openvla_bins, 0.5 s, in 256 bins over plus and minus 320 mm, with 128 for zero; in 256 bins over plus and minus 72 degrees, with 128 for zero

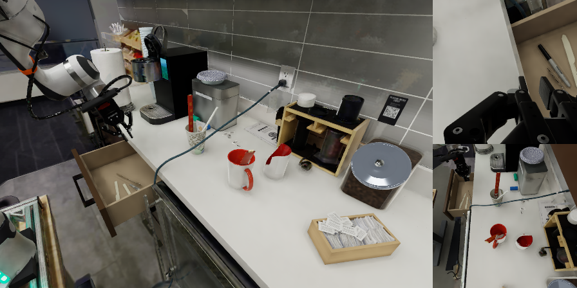R -363 -29 866, 51 84 20, -84 54 -12, 21. Camera 722, 1 -83 -55

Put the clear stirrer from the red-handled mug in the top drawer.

161 128 111 156 180 141 58
